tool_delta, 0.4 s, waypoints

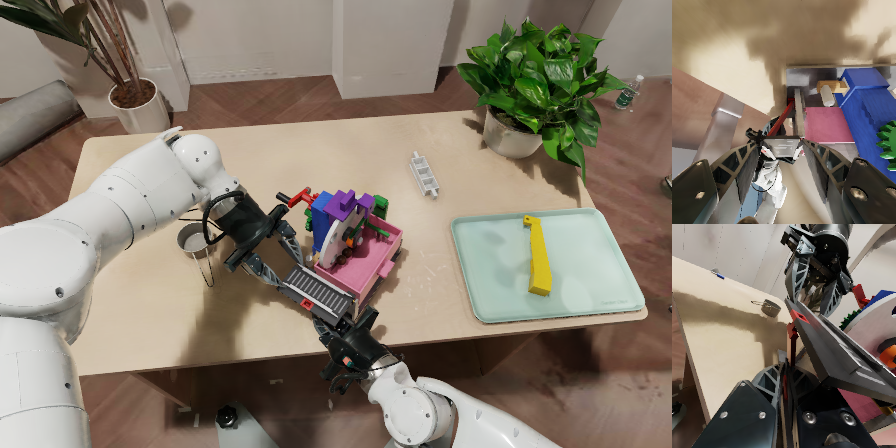R -28 769 292, -64 26 73, 56 -48 67, 0. L -81 697 341, 59 70 -40, 56 0 83, 46. Camera 816, 0 85 53, 100 0 0

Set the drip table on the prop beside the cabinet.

L504500503500500500455
